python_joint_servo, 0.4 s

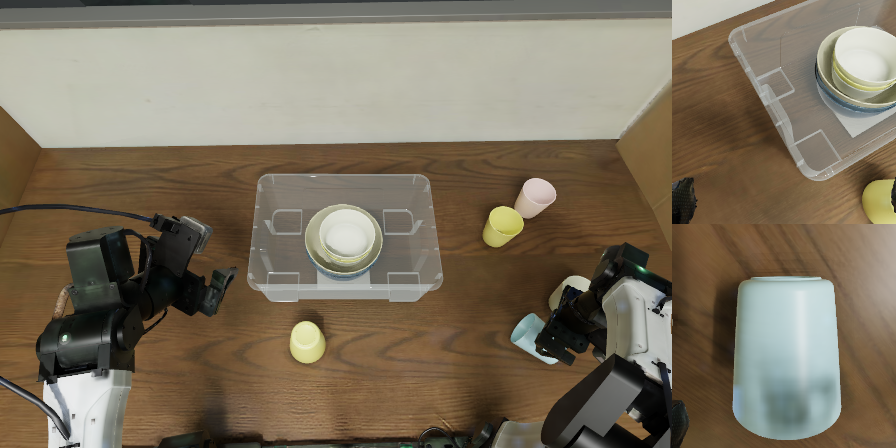R joints -37 89 63 -64 0 92, 209 -411 102, 0 0 -100, -76 65 0, 91. L joints 8 60 67 -53 29 27, 290 213 287, 67 -38 -64, -49 -87 0, 92. Camera 21 20 883, 49 -2 -87, -3 -100 1
right.servo_j([-0.645, 1.560, 1.107, -1.115, -0.005, 1.599])
right.gripper.move(0.091)
left.servo_j([0.135, 1.053, 1.167, -0.918, 0.504, 0.466])
left.gripper.move(0.092)

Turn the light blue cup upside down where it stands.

right.servo_j([-0.897, 1.651, 1.081, -1.059, -0.265, 1.318])
right.gripper.move(0.092)
left.gripper.move(0.093)
